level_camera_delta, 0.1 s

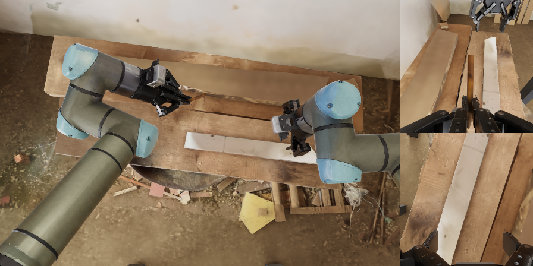R 252 841 228, -5 100 7, -17 -7 98, 87. L -45 776 304, 71 71 -1, 0 -1 -100, 7. Camera 973, 0 97 26, 100 0 0

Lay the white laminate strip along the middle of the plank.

R463540497496514498500 L500500500500500500493
